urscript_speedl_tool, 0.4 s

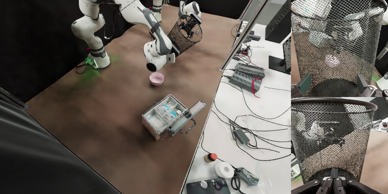R 228 567 881, 54 14 83, 69 49 -53, 0. L 336 552 1065, -52 11 -85, -77 -50 41, 88. Camera 768, 1 82 58, 100 -1 0

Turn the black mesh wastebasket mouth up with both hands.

speedl(in_tool([-0.037, 0.056, -0.020, 0.00, -0.11, -1.01]), a=5) # right
rq_move(254) # right
speedl(in_tool([-0.037, -0.051, 0.031, 0.05, -0.09, 0.99]), a=5) # left
rq_move(2) # left
